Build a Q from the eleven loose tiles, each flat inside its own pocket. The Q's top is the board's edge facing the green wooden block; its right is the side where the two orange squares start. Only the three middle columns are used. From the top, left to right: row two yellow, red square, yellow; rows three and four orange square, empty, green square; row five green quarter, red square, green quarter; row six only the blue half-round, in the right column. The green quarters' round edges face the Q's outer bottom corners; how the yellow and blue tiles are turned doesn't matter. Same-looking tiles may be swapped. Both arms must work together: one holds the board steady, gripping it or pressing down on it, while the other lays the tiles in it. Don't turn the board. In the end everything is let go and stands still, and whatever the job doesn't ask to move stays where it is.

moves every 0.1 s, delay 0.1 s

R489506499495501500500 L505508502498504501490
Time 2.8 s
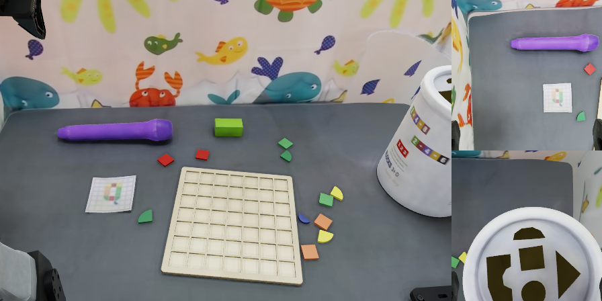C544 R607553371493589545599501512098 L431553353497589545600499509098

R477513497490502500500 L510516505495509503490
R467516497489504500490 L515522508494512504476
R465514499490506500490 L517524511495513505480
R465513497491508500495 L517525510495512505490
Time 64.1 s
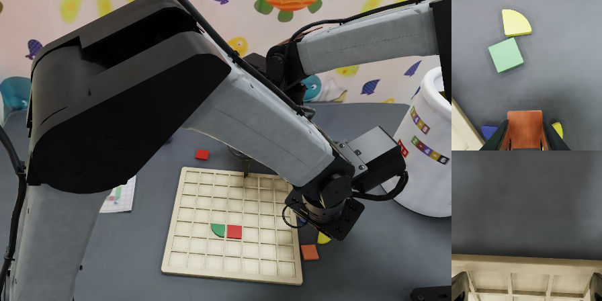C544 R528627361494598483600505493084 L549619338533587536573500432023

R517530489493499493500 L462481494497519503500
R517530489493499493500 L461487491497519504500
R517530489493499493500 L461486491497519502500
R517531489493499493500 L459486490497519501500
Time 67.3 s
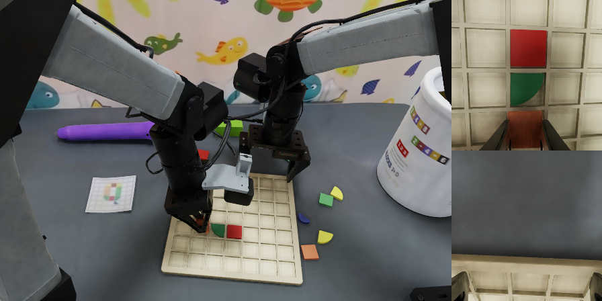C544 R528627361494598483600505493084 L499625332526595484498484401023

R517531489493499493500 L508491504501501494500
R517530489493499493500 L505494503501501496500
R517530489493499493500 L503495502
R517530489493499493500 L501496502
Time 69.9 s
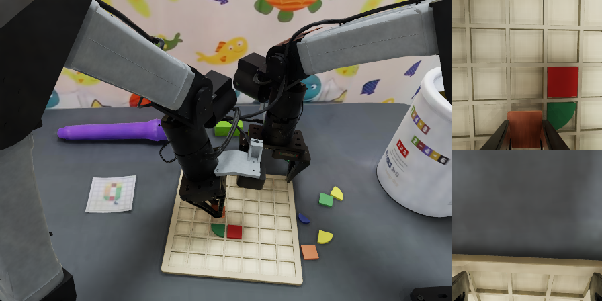C544 R528627361494598483600505493084 L505624339533594488495489401023

R517531489493499493500 L498510494496500503500
R517531489493499493500 L498508495497500502500
R517530489493499493500 L498505496
R517530489493499493500 L499503497
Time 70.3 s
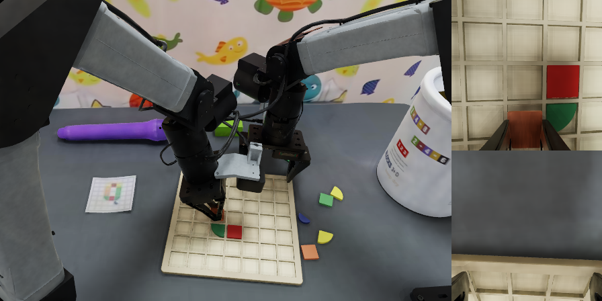C544 R528627361494598483600505493084 L505626339532594486496486401023

R517531489493499493500 L499502497
R517531489493499493500 L499502498
R517530489493499493500 L499501498
R517530489493499493500 L499501498
R517530489493499493500 L499501498
R517531489493499493500 L499501498
R517531489493499493500 L499501498
R517530489493499493500 L499501498
R517531489493499493500 L499501498
R517530489493499493500 L499501498
R517530489493499493500 L499501498
R517531489493499493500 L499501498
R517531489493499493500 L499501498
R517531489493499493500
R517531489493499493500
R517530489493499493500
R517530489493499493500 L502500501
R517530489493499493500 L505500501
R517531489493499493500 L506500502
R517531489493499493500 L507500503
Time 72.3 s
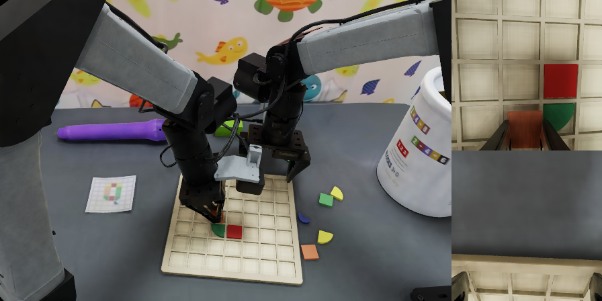C544 R528627361494598483600505493084 L504627338531594485497485401023

R517531489493499493500 L507500503
R517530489493499493500 L506500503
R517531489493499493500 L506500503
R517530489493499493500 L506500503
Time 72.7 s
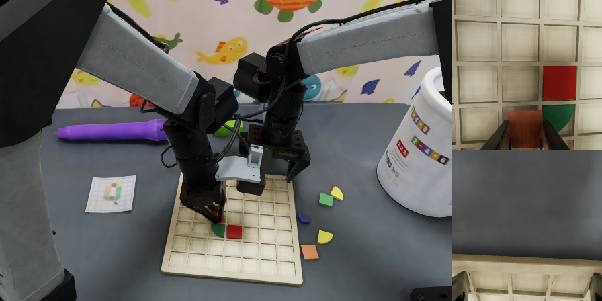C544 R528627361494598483600505493084 L505627338531594485496485401023

R517530489493499493500 L504500503
R517531489493499493500 L504500504
R517531489493499493500 L503500503
R517530489493499493500 L503500503
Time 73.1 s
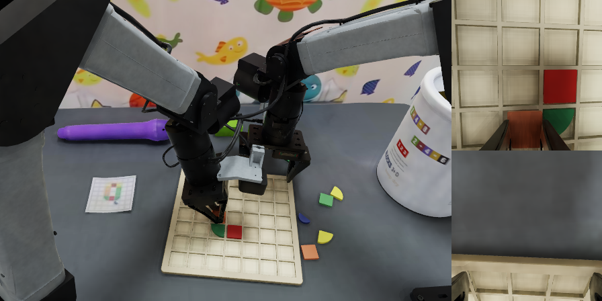C544 R528627361494598483600505493084 L505627338531594485496485401023

R517531489493499493500 L502500503
R517531489493499493500 L501500502
R517530489493499493500 L501500503
R517530489493499493500 L501500504
R517530489493499493500 L501499505
R517531489493499493500 L501499506
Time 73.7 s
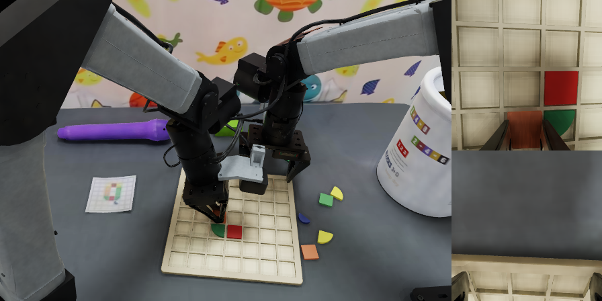C544 R528627361494598483600505493084 L506627338531594484497484401023

R517531489493499493500 L501499506
R517531489493499493500 L501499506
R517530489493499493500 L501499506
R517531489493499493500 L501499506
R517531489493499493500 L501499506
R517530489493499493500 L501499506
R517530489493499493500 L501499506
R517531489493499493500 L501499506
R517531489493499493500 L501499507
R517531489493499493500 L501499508
R517531489493499493500 L501499508
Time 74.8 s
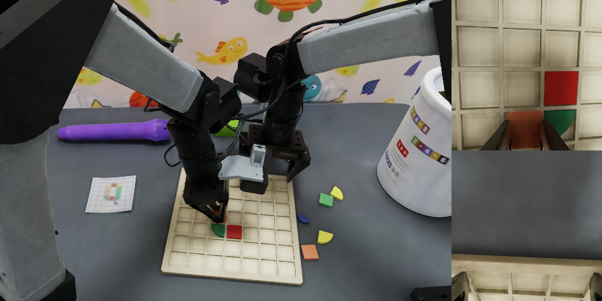C544 R528627361494598483600505493084 L506627338530594483497484401023

R517530489493499493500 L501499509
R517530489493499493500 L501499509
R517531489493499493500 L501499509
R517531489493499493500 L501499509
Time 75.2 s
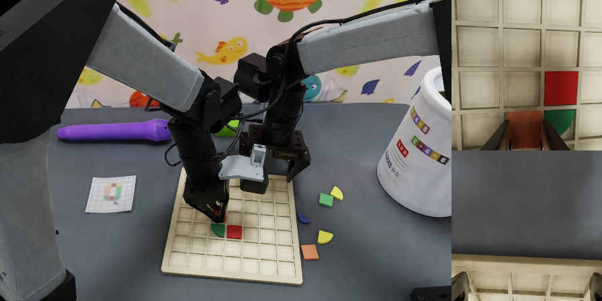C544 R528627361494598483600505493084 L506627338530594483497483401023

R517530489493499493500 L501499509
R517530489493499493500 L501499509
R517531489493499493500 L501499509
R517531489493499493500 L501499509
R517530489493499493500 L501499509
R517530489493499493500 L502486511504500497500
R517530489493499493500 L504473512507500496500
R517531489493499493500 L500472509506500496500
R517531489493499493500 L495472503506500496500
R517530489493499493500 L489476497505500497500
R517530489493499493500 L485480491504501498500
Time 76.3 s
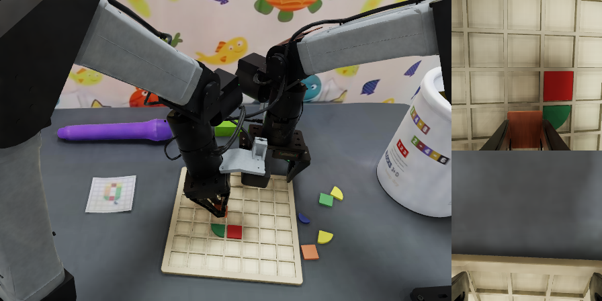C544 R528627361494598483600505493084 L506621339532594486497486401023

R517531489493499493500 L479487485
R517531489493499493500 L476492482
R517530489493499493500 L476495484501500500500
R517530489493499493500 L478497485
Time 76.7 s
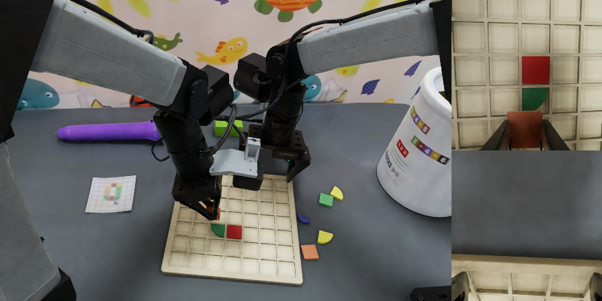C544 R528627361494598483600505493084 L502619334532594486496486401023

R517531489493499493500 L484501491500500500500
R517531489493499493500 L490504496
R517530489493499493500 L496505502
R517531489493499493500 L499506504
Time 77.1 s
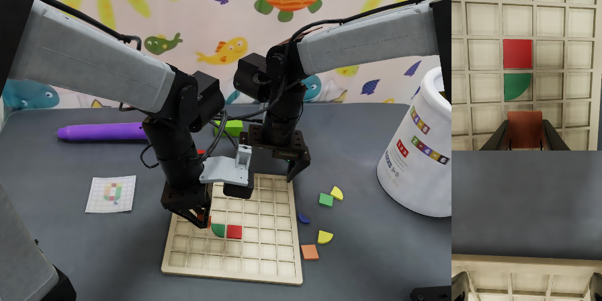C544 R528627361494598483600505493084 L499620331531594485496485401023

R517531489493499493500 L498505503
R517531489493499493500 L499504503
R517531489493499493500 L501502505
R517531489493499493500 L502501506
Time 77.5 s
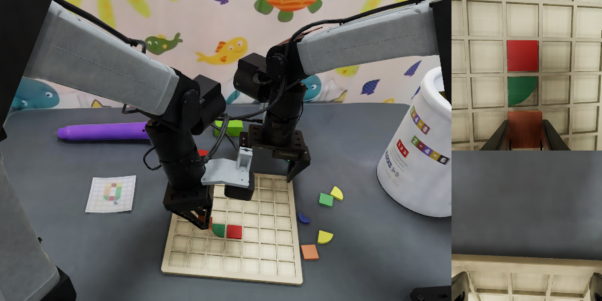C544 R528627361494598483600505493084 L499623332530594484496485401023

R517530489493499493500 L502501507
R517530489493499493500 L504500509
R517531489493499493500 L504497509
R517531489493499493500 L504495508
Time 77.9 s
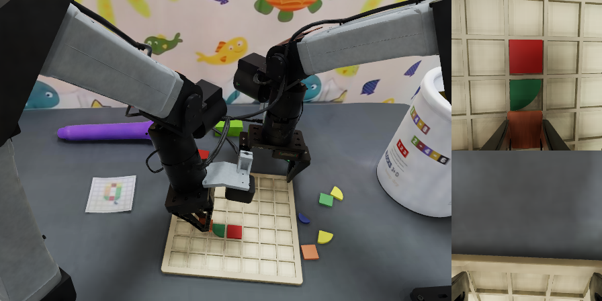C544 R528627361494598483600505493084 L500625332530594483496483401023

R517531489493499493500 L503493508503500498500
R517530489493499493500 L503493507503500498500
R517530489493499493500 L503494507502500498500
R517531489493499493500 L502494506
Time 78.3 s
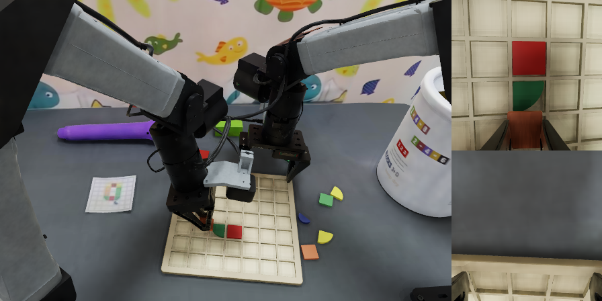C544 R528627361494598483600505493084 L500625333530594483496484401023

R517531489493499493500 L501495505
R517531489493499493500 L500497503
R517530489493499493500 L500497502
R517530489493499493500 L500497501
R517531489493499493500 L500498500
R517531489493499493500 L500498500
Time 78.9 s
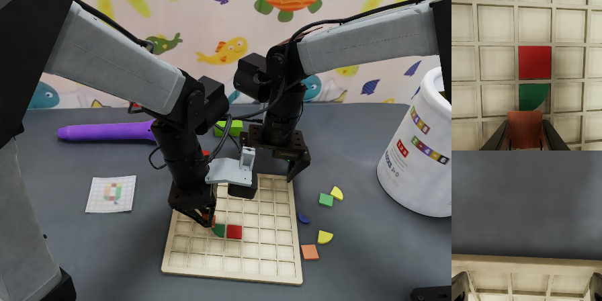C544 R528627361494598483600505493084 L501624334530594484495485401023

R517530489493499493500 L500498500
R517531489493499493500 L500498500
R517531489493499493500
R517530489493499493500
R517531489493499493500
R517530489493499493500 L502501504
R517530489493499493500 L504504506
R517531489493499493500 L506506507
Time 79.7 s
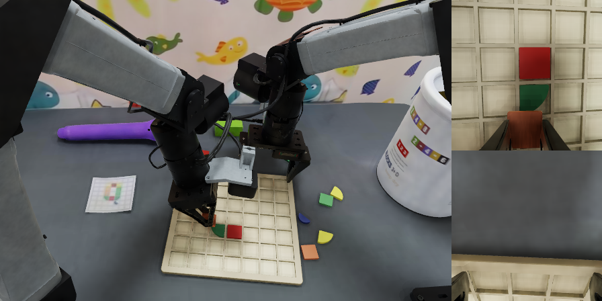C544 R528627361494598483600505493084 L501623335531594485495486401023

R517531489493499493500 L504508505
R517530489493499493500 L504510504
R517530489493499493500 L505511504
R517531489493499493500 L505511504
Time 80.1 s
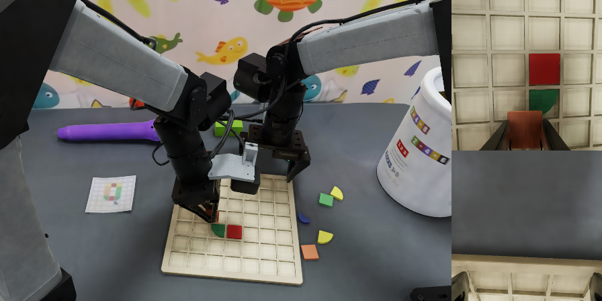C544 R528627361494598483600505493084 L503624337532594486495487401023

R517531489493499493500 L505510503
R517531489493499493500 L506510503
R517530489493499493500 L505509502
R517530489493499493500 L503508500
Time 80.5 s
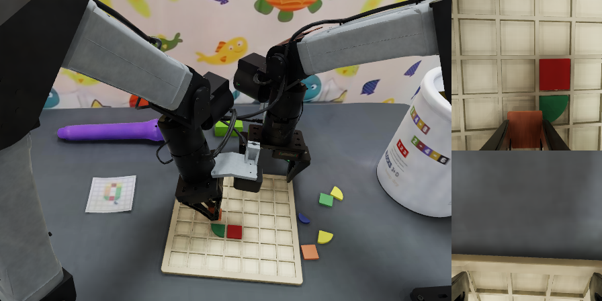C544 R528627361494598483600505493084 L504624338532594486495487401023

R517531489493499493500 L502508499
R517531489493499493500 L501508499
R517530489493499493500 L502508499
R517531489493499493500 L502508499
R517531489493499493500 L501506499
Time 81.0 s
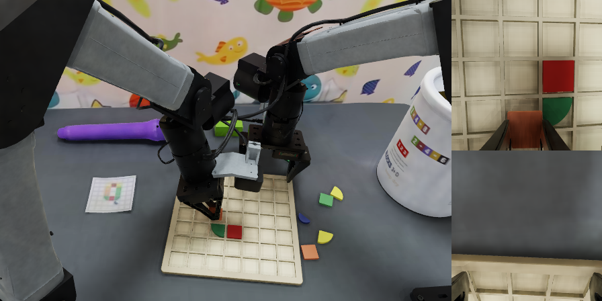C544 R528627361494598483600505493084 L504626338532594485495486401023

R517530489493499493500 L501503499
R517531489493499493500
R517531489493499493500
R517530489493499493500
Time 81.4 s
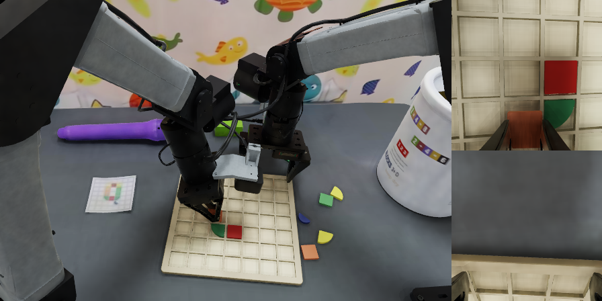C544 R528627361494598483600505493084 L504626338531594485496485401023

R517531489493499493500
R517530489493499493500 L503501501
R517530489493499493500 L506501502
R517531489493499493500 L505501501
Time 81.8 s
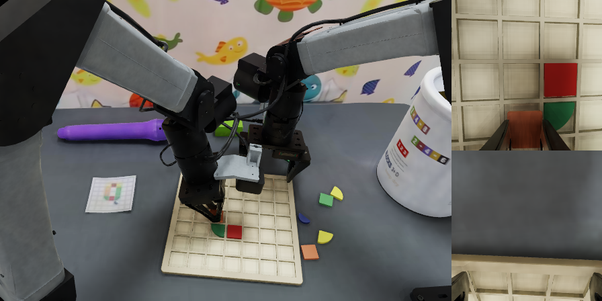C544 R528627361494598483600505493084 L505626338531594484495485401023

R517531489493499493500 L504501501
R517530489493499493500 L504501501
R517531489493499493500 L504500502
R517531489493499493500 L503500501
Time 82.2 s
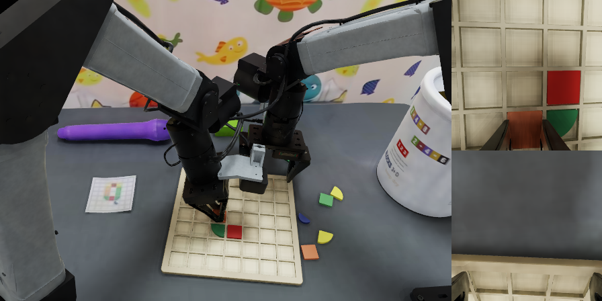C544 R528627361494598483600505493084 L506627339531594484496485401023

R517530489493499493500 L503500501
R517531489493499493500 L503500501
R517531489493499493500 L503500501
R517530489493499493500 L503500501
R517530489493499493500 L503500501
R517531489493499493500 L503500501
R517531489493499493500 L503500501501500500514
R517531489493499493500 L503500501501500500511
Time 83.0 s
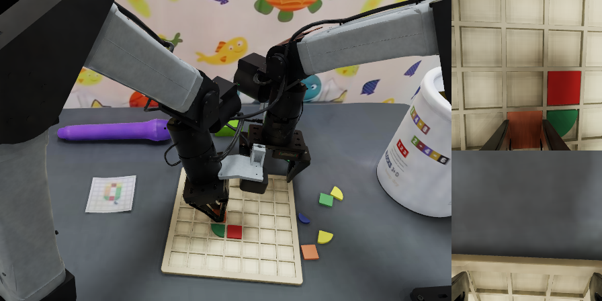C544 R528627361494598483600505493084 L506627339531594484496485401026

R517530489493499493500 L502500500501500500506
R517530489493499493500 L498500500
R517531489493499493500 L497500500
R517531489493499493500 L497500499
R517530489493499493500 L499488501502500499500
R517530489493499493500 L500475503504500498500
R517531489493499493500 L495475502502492498500
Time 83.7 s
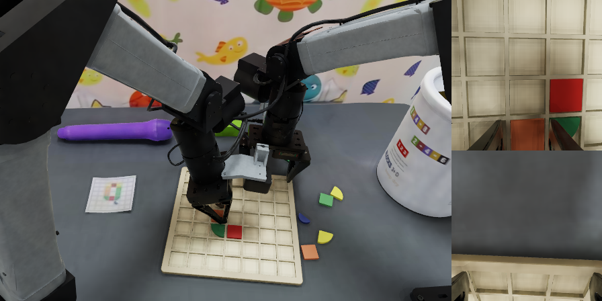C544 R528627361494598483600505493084 L507626338531594484496485401035

R517531489493499493500 L491479503500484498505
R517531489493499493500 L486487500496478500509
R517530489493499493500 L480495495492474502507
R511518493493499493500 L479499491490475503507
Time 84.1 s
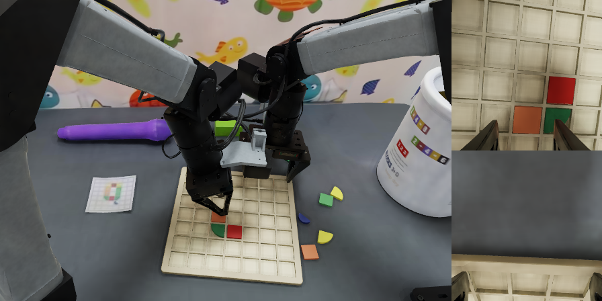C544 R528627361494598483600505493084 L505620340534593490511485402043

R504505497493499493500 L480499490490476502505
R500499500494499493500 L484499492492479502500
R498491504497499497500 L484499491492478501506
R494482509501499501500 L484499490491476501506
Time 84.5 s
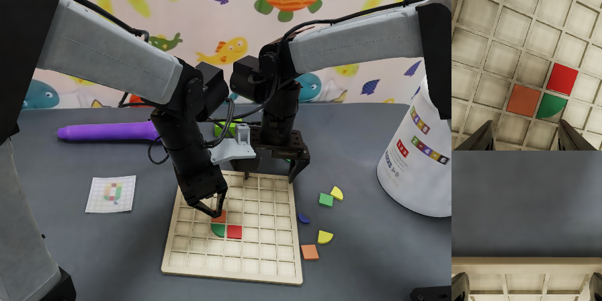C544 R529627360500597478600499493084 L502620339534593490530479407048

R496481507504500502493 L483499489490473502507
R498481507506501502493 L484499490490472501505
R503481503507502501489 L485500490489472501508
R507478500508503500492 L485500490489472501506
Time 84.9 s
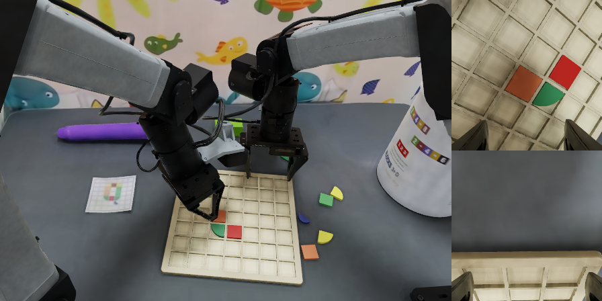C544 R529626360501597477600497492074 L498620337535593491555472421059

R510475499510503500488 L487500490489472501507
R511474499512504500491 L487500489489472501505
R512475499512504500487 L488500489489471501508
R514476498512504499491 L488500489489471501506
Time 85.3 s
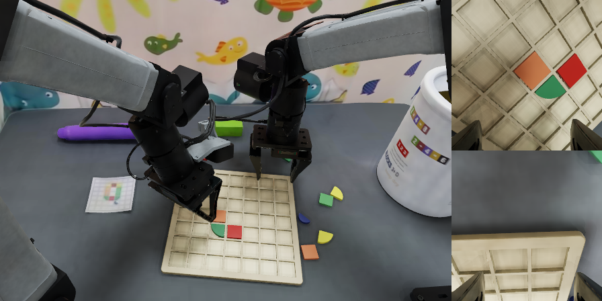C544 R533623357502598482599496489057 L495620335536593491574466442068

R515478498512504499487 L489500490489471501507
R516478498512504499491 L489500490489471501505
R516479498511504499488 L489500490489471501507
R516479498511505499491 L489500489488471501505
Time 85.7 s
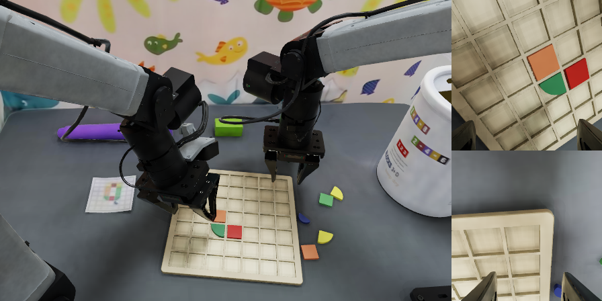C544 R537621354503599488599495486043 L493620334537593492586463464076

R516481497512505499495 L490500490488471501500
R516481497512504499500 L490501489488471501500
R516482497512504499500 L490501488488471502500
R516483499512505499500 L489500488488471502500
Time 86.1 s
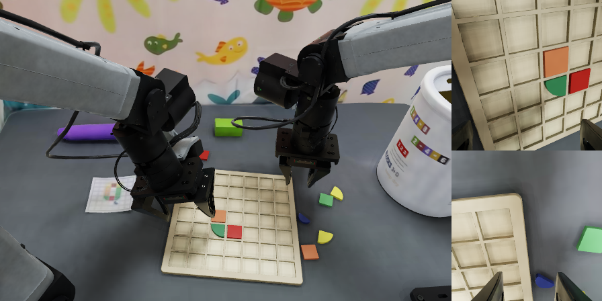C544 R541618351505600495598495483037 L492620332538592493592462491079

R516485499512505499500 L489499489488471502500
R516485499512505499500 L489500489488471501500
R516487499512505499500 L489500489488471501500
R515487500512505499500 L489500488487471501500
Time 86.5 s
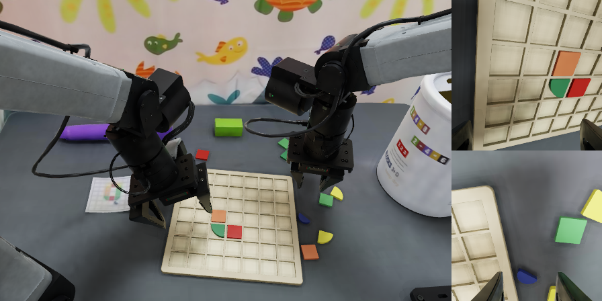C544 R546617348506600502597494478037 L490619331539592495591463520079

R514489501512505499500 L490500488487471502500
R513490502512504500500 L490500488487472502500
R513492502512504500500 L490501489487471501500
R512493503512505499500 L490501489487471501500
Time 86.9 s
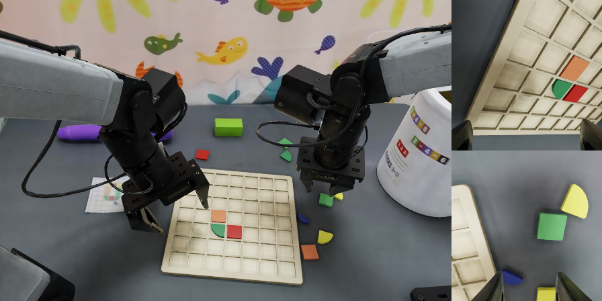C544 R550618345508599510597495474037 L489617329539592496580468550079

R511494504511505499500 L490501489487471501500
R510496505512505499500 L490500489487472502500
R508497506512505500500 L491501489487471502500
R507498507511504500500 L491501490487471501500
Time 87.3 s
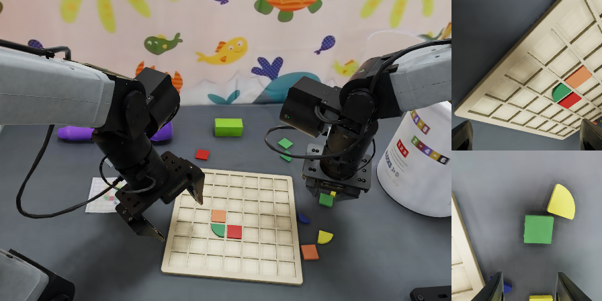C544 R553620345509598515596495471037 L488616328540592496567474570079

R506498509509503500500 L491502490487471501500
R506498509507502500500 L491503490487471501500
R504498508506502500500 L491503490486471501500
R505499508506501500500 L491504490486471501500
